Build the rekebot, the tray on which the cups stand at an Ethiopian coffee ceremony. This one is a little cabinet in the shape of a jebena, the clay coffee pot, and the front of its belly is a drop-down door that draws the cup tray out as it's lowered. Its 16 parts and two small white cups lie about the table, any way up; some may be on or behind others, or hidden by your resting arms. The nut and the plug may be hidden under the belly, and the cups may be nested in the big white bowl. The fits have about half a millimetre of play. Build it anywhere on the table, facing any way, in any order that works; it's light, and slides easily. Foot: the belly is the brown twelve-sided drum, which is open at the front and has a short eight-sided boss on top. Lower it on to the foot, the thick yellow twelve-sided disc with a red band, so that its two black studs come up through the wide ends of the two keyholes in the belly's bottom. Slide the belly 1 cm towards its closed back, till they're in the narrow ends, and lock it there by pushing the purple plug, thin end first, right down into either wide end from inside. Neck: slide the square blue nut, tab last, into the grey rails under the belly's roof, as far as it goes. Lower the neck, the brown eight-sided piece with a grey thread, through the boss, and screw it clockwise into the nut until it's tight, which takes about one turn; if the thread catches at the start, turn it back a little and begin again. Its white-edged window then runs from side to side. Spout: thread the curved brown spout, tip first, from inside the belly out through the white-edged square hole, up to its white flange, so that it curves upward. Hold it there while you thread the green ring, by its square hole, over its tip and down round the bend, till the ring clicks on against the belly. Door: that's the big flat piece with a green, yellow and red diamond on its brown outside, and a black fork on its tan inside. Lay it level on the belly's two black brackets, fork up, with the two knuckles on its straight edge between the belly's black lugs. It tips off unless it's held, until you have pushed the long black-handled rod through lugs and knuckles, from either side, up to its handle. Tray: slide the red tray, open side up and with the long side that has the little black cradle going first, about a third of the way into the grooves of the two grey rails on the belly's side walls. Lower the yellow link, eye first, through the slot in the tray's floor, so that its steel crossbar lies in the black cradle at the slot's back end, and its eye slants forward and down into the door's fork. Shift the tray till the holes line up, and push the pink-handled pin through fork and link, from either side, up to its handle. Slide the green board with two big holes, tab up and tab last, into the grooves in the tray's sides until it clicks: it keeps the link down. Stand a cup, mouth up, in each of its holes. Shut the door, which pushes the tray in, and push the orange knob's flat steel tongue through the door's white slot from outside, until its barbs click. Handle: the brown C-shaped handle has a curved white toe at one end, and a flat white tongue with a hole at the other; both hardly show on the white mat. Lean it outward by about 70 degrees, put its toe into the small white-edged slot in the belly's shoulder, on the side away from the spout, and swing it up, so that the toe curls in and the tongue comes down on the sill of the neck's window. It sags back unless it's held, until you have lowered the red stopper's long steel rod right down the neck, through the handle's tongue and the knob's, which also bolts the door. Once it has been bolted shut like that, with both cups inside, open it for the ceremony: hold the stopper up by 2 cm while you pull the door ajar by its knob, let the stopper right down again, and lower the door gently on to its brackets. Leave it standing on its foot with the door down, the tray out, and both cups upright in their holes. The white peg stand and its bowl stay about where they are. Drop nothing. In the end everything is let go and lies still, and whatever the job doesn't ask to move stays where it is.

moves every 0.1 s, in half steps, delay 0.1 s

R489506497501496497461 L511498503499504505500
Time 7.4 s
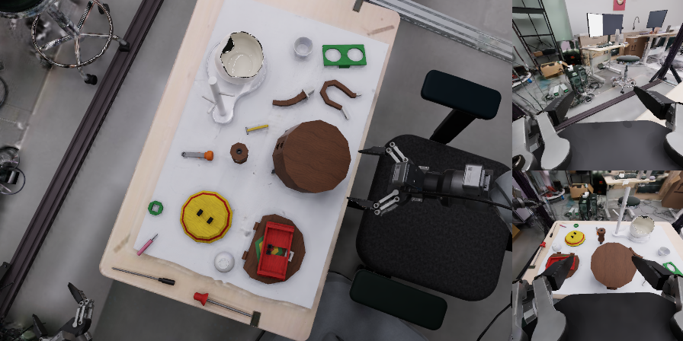C582 R548697276421558521526501597101e657668186 L378732208436527571574500567100e494729094

R480512494501492495461 L524496504496506512500
R474514492503490493471e510456531 L531498505494508513500e484490451
R474516492503490493490e511446533 L532496506494508513500e478488445
R480518491500490493500 L526496505494508513500
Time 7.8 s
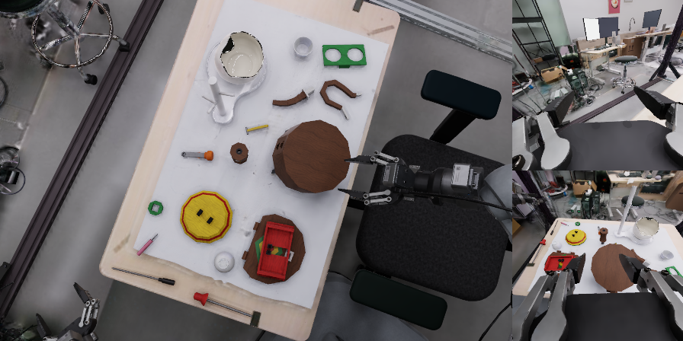C582 R544699275422560518521498598063e658664190 L382731208436524573576507564100e493728089

R480514491501492495500 L531498509496508512500
R480514494501492495500e503464531 L532498506496508512500
R476514491501490495500e501456537 L535498507496508512500e491490466
R477516493502490492500 L532498506496508512500e488488465
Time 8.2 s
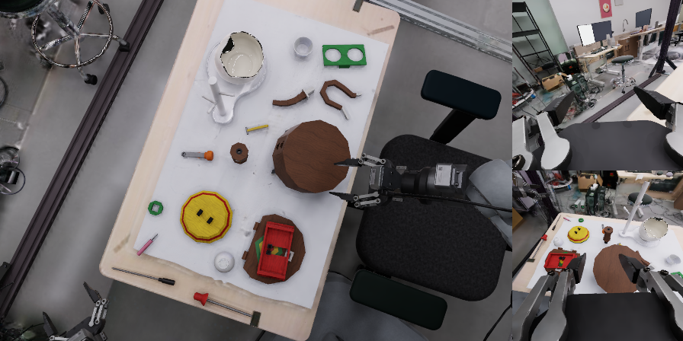C582 R540702273423563514515496599062e659658196 L387730209438521575578516560100e492727083

R481514495501492495500 L530498507495508510500
R480512494501492495500 L530498507496508509500
R478516495502492492500e495468538 L532496506497508511500
R475516494502490492500e493462542 L534500505497508511500
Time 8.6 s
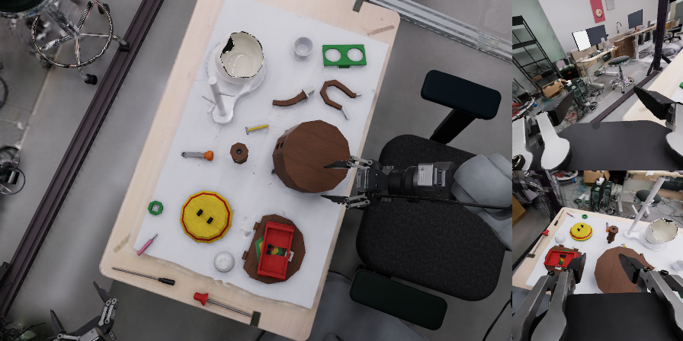C582 R535705272425566510508495599062e658654203 L393729211440518578580524555100e490725078

R476516491501488495500 L534498505496508509500
R480512494501492495500 L528498504496506509500
R481514495501492495500 L529496506496508509500
R478514495503490493500 L532498506498508508500
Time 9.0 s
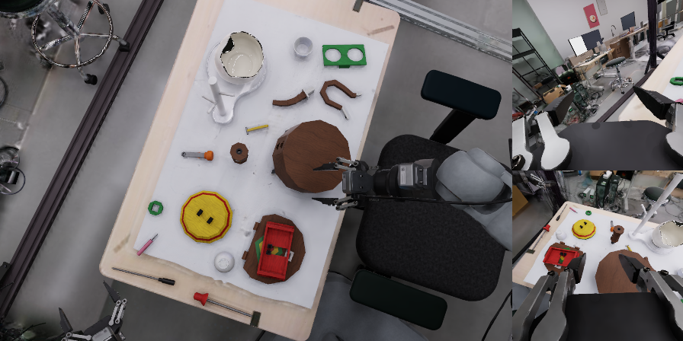C582 R531707271428569506501493600062e656649211 L398728212443516580580531551100e491724074

R478516495503490493500e486474539 L532496506499508510500
R477514493501492495500e486472539 L535498507497508511500
R480514494501492495500 L529500506496508509500
R481514495501492495500 L529498506498508508500
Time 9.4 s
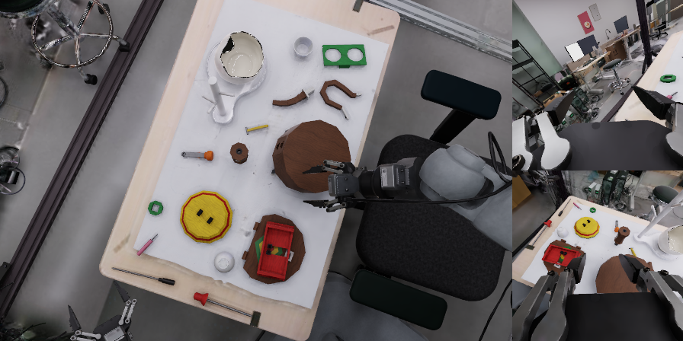C582 R526710269430572502494492599062e653645218 L404728213446513583580538546100e491723071

R479514496503492493500 L531498505498508508500
R476514496502492492500 L535498507498508508500
R476514496503490493500 L535496507498508508500
R479512496501490495500 L529498506498506508500
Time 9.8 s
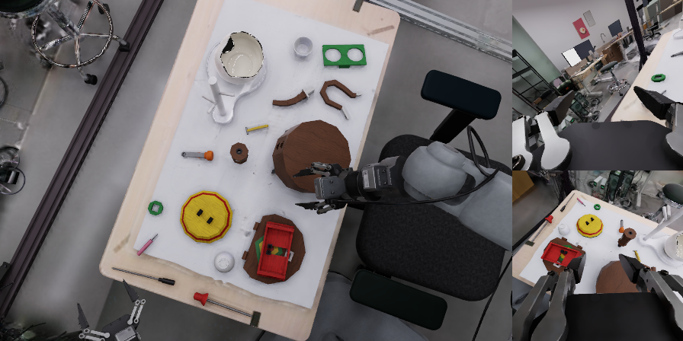C582 R521713268434575499487490599062e650645226 L410727214450511586580544541100e491722069

R481512495501492495500 L529498506498506508500
R479514496503492493500 L532498506498508508500
R476514496503492493500 L534496505499508510500
R476514496501492495500 L533496504499508510500
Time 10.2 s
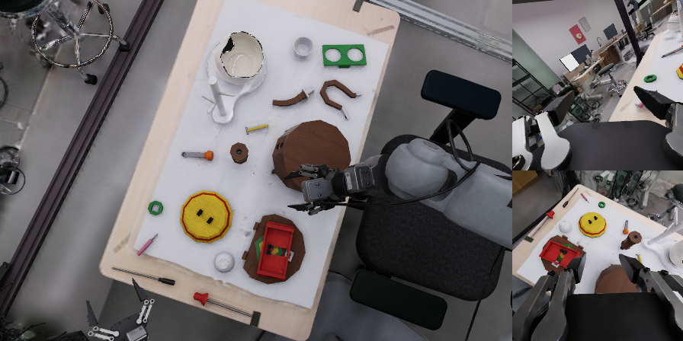C582 R517716267437578496481490598062e646644233 L416726215453509588579549537100e491721067

R479512496501492495500 L531498505500508507500
R482514497501492495500 L529498506500508507500
R478514495501490495500 L531498505498508508500
R478514495503490493500 L531496505498508508500
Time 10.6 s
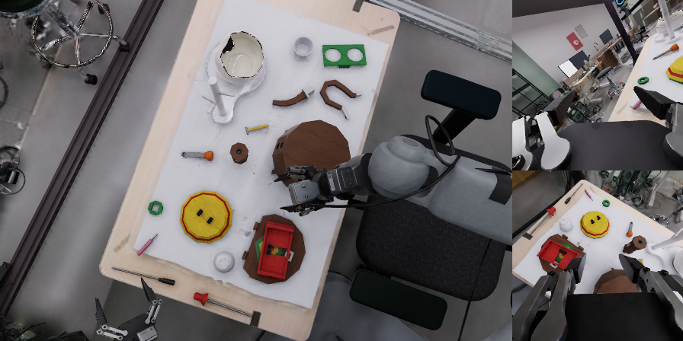C582 R512718266441580493474489596062e641644239 L421725216457507590577555532100e490720065

R478514495502492492500 L534494505498508508500
R478512495501492495500 L531496505500506507500
R479512496501492495500 L531496505500506507500
R479514496501490495500 L532498506498508508500
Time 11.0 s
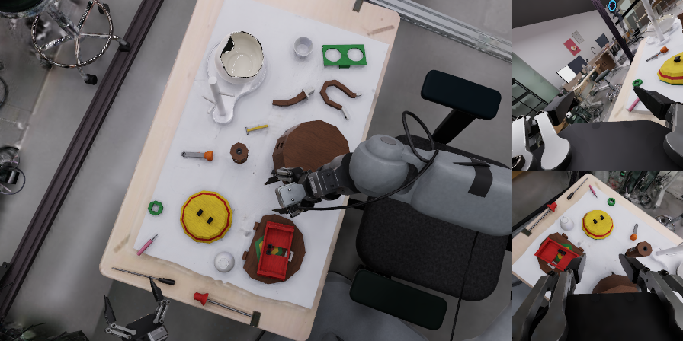C582 R508721265445583491468489594062e635644246 L427724217461506592575559528100e490719063

R478516495501490495500 L532496506499508510500
R476516496503492493500 L532496506501508509500
R480514494502492492500 L531496505500508507500
R480512494501492495500 L530496503500508507500
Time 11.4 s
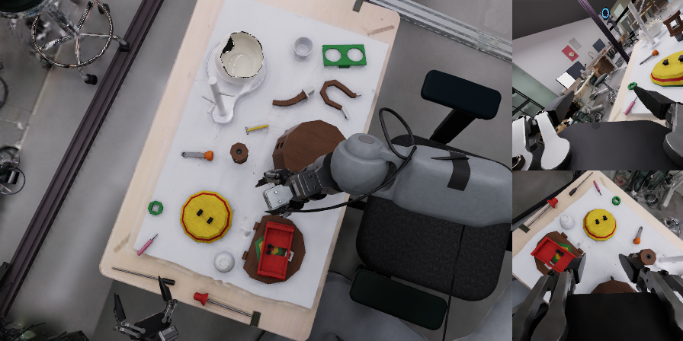C582 R503724264449585489461489591062e628644252 L433723218466504594573564524100e489718062

R479514496501492495500 L531494505500508507500
R478516495501490495500 L532498506498508508500
R478516495500490493500 L534496505499508510500
R479514496501492495500 L531494505500508507500
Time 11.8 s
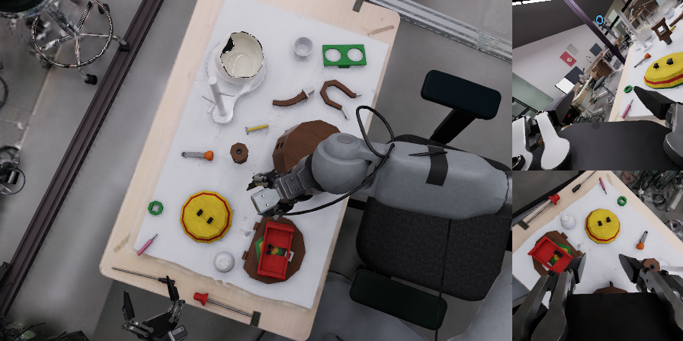C582 R498726262454587486454490588062e621644257 L438723219470502595570569520100e488718061

R479514496503492493500 L529494506500508507500
R481516495503492493500 L532494506499508510500
R478514495501492495500 L533494508499508510500
R478514495500492493500 L532492506501508509500
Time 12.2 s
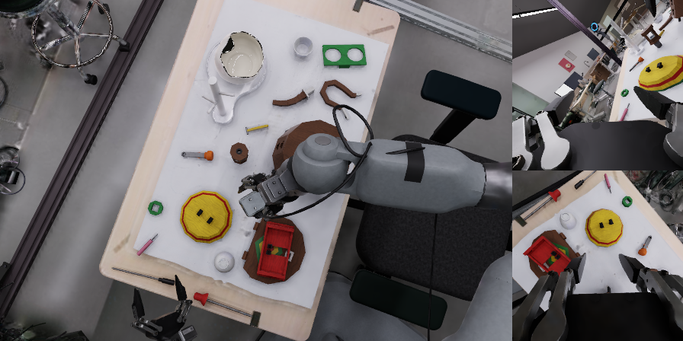C582 R494729261458589485448490585062e614644261 L444722220475502597566573516100e488717060

R479514496502492492500e456486520 L527492507501508509500
R479514496503492493500e458482519 L527492507501508509500
R478514499503492493500 L529490508501508509500
R477514497501490495500 L531490509499508510500
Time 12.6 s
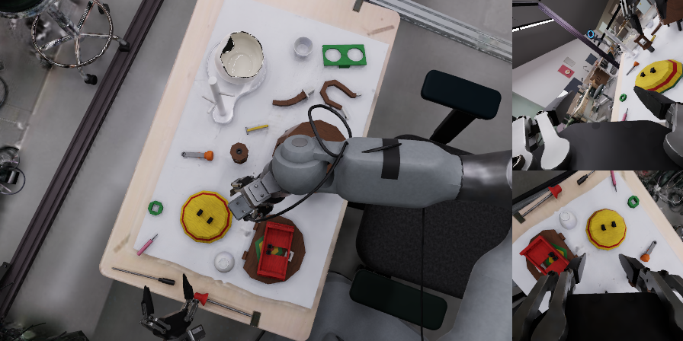C582 R489732260464592484443492582062e605642265 L450720221480500598562578513100e486716059

R477514497501490495500 L531490509499508510500
R480512498501492495500 L527492507501508509500
R479512496501492495500 L529492508501508509500
R478514495503492493500 L529492508499508510500
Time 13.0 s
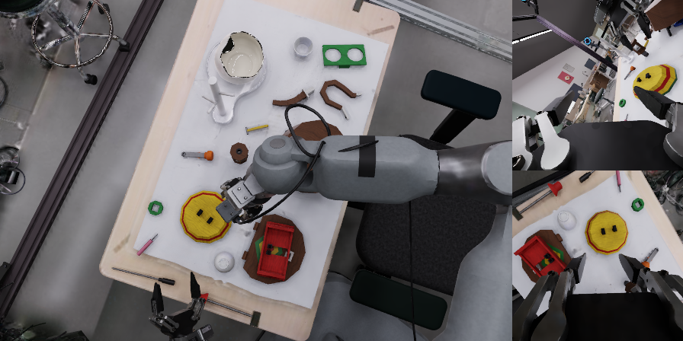C582 R485734259468593482437493578062e596641268 L455719223485499599557582509100e485716060

R476516496503492493500e450482510 L530490510500508512500
R478516495503492493500e450478510 L530490510500508512500
R481514500503492493500 L529492508501506509500
R478512499501492495500 L528490511501508509500
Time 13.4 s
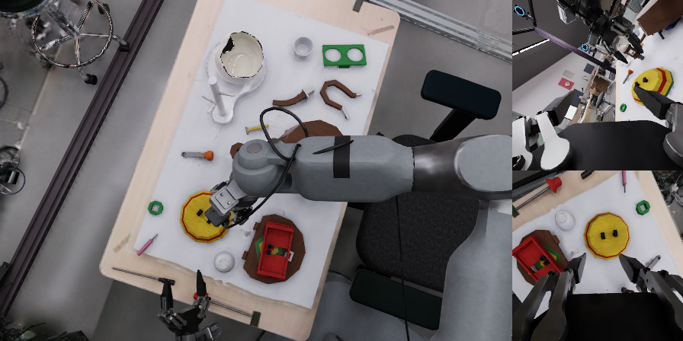C582 R480737258474595482432495573062e587639270 L460718225490498599551586506100e484716060

R478514499501490495500 L529490513502508511500
R477516497503490493500 L529488513500508512500
R476516496503492493500 L531490512500508512500
R479514496501492495500e451482500 L526488512502506511500
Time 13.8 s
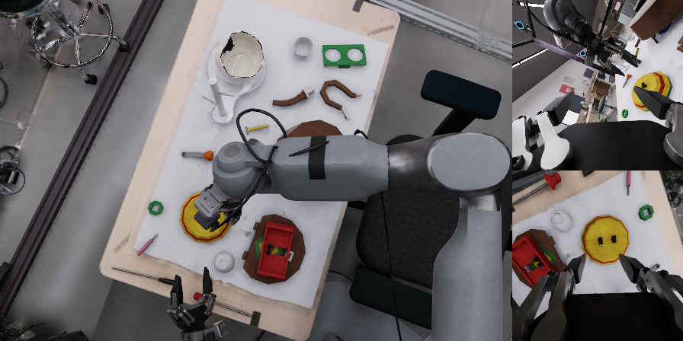C582 R475739257479596482427497568062e577638271 L466716227495498600544590504100e482716062

R485512498501494495500e457480498 L527492514501506509500
R486510504504494495500 L528490516499508510500
R483508499502494496500 L528490516500508512500
R485510498501494495500 L527490517500508512500
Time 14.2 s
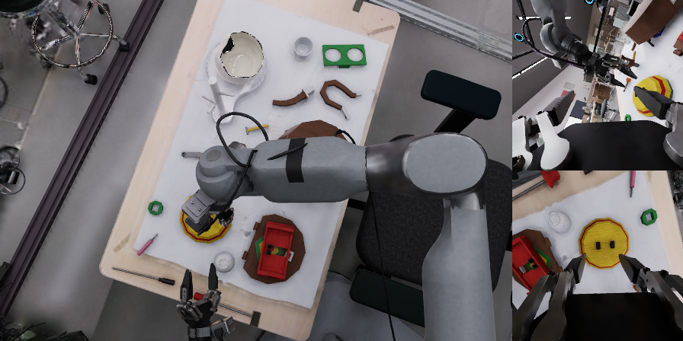C582 R472742256483597482424498565062e569636271 L471715229500498600537593502100e481717064

R486510499501494495500 L527494514501506509500
R490508499 L525494515501506509500
R493506500502498499500e479486496 L527496517499508510500
R495506499501496497500e479484496 L526494519499508510500
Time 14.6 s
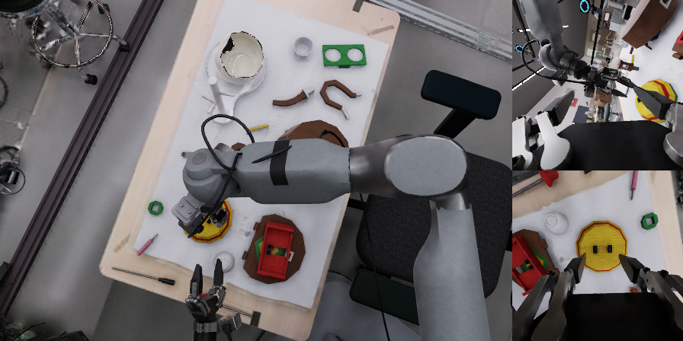C582 R469743255486597483422500562062e563635270 L476713232504498600530595501100e479718067

R494504501 L526496519499506510500
R492504502 L527498517499506510500
R497504502 L524500516498506508500
L523500519498506508500
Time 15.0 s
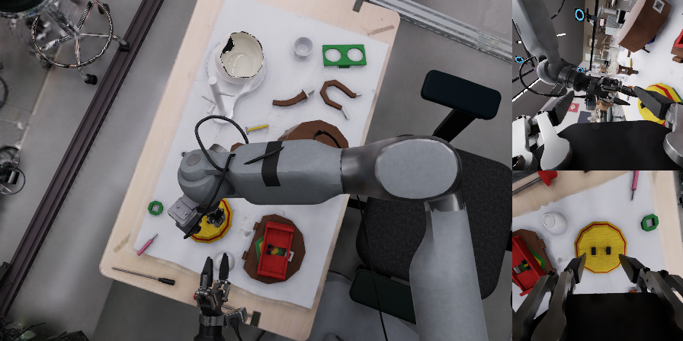C582 R468744255487598483421500561062e560633270 L481713236509499600523597499100e477719070

Re493486497 L524500520499506510500
Re491484496 L524502520499508510500
L522502517498506508500
L522502517498506508500
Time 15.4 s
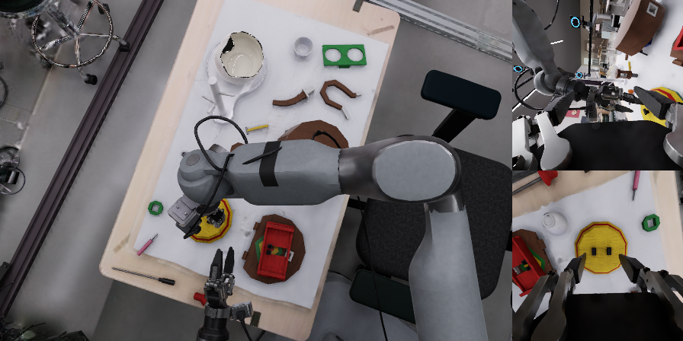C582 R468744255488598483421501561062e559632269 L485713239513501599516599497100e476719075

L525504518497506507500
L524504520496506509500
L524504520496506509500
L521504520497506507500
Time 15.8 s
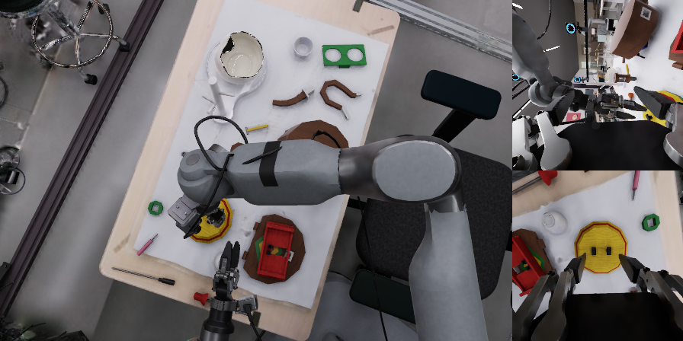C582 R468744255488598483421501561062e559631269 L489714243517504598510599494100e474720079

Re492486495 L520506518497506507500
Re491484496 L523508519498506508500
L524506520498506508500
L524508520497508507500
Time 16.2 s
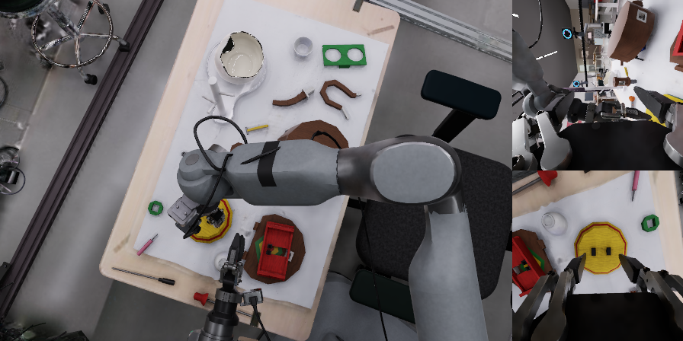C582 R468744255487598483421501561062e558630269 L493715247520507598505600492100e473721084

L522506517497506507500
L520510518495506508500
L523510519497506507500
L521508520498506508500
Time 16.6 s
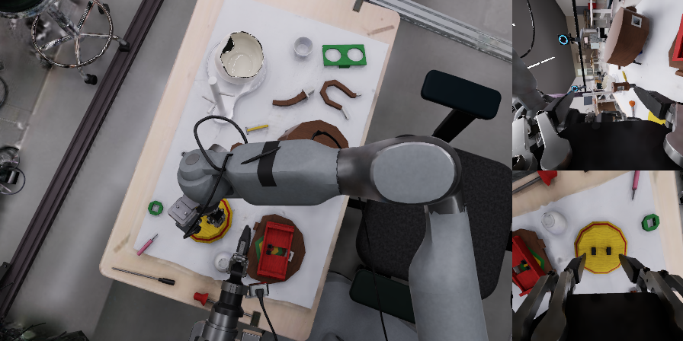C582 R468744255488598483421501561062e558629269 L498716251524510597500599490100e472721089

Re493488497 L525510518495506508500
Re492486495 L522508517497506507500
L520508518497506507500
L520512518495506508500
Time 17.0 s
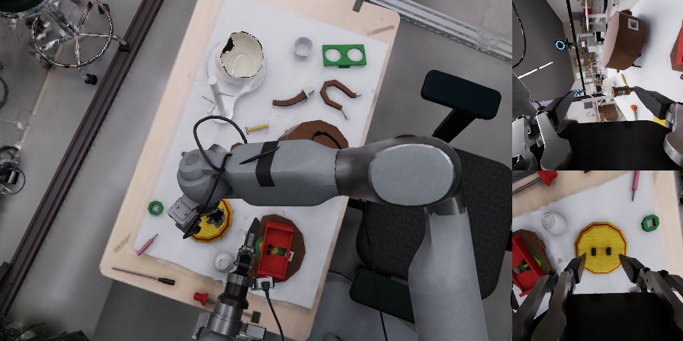C582 R468744255487598483421501561062e557628268 L502718254527514595494599487100e471722094

L523510519495506508500
L525512518497506507500
L522510517497506507500
L522512517497506507500e482490528
